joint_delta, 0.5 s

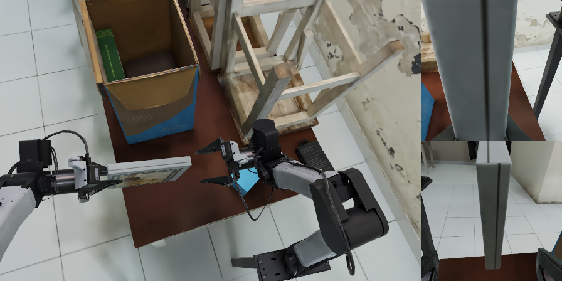R joints 10 99 36 28 -77 -39, 285 -92 314, 1 99 -12, 100 0 8, 77. L joints -4 93 52 -31 71 76, 288 131 332, 4 -95 -32, -100 -1 -8, 22. Camera 61 5 1075, 36 -16 -92, -19 -98 10

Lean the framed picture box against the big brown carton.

R557541505633552604499 L500500500500500499478
